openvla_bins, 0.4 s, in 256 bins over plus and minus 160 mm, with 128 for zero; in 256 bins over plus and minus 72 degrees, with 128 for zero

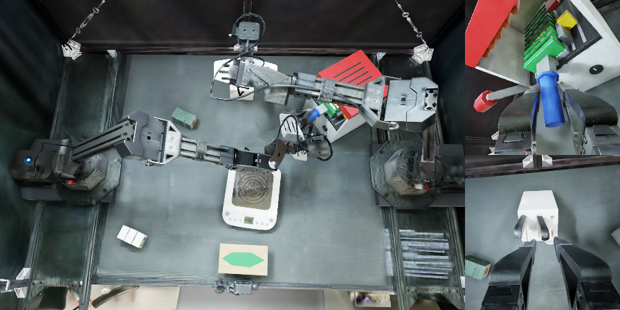R 34 -216 901, 5 -26 96, 100 8 -2, 20. L 223 -112 951, 64 -60 48, 35 78 51, 20. Camera 990, 0 -30 -95

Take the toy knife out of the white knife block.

128 128 128 128 128 128 75 97 145 120 128 128 128 0
